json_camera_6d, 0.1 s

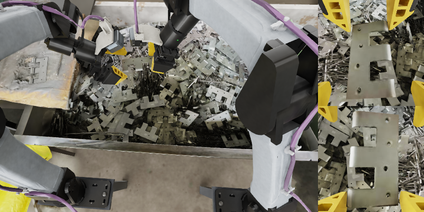R -18 -137 520, -49 41 77, -16 -91 39, 51. L -108 -127 518, 80 19 57, 9 90 -42, 84. Camera 661, -3 -39 -92
{"right": {"position": [-0.018, -0.137, 0.520], "rotation": [-0.855, -0.073, -0.513, -0.156, -0.909, 0.388], "gripper": 0.051}, "left": {"position": [-0.108, -0.127, 0.518], "rotation": [0.597, -0.392, -0.700, 0.093, 0.900, -0.425], "gripper": 0.084}}

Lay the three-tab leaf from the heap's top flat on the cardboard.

{"right": {"position": [-0.018, -0.137, 0.520], "rotation": [-0.855, -0.073, -0.514, -0.156, -0.908, 0.388], "gripper": 0.041}, "left": {"position": [-0.108, -0.125, 0.523], "rotation": [0.601, -0.389, -0.698, 0.093, 0.902, -0.422], "gripper": 0.084}}
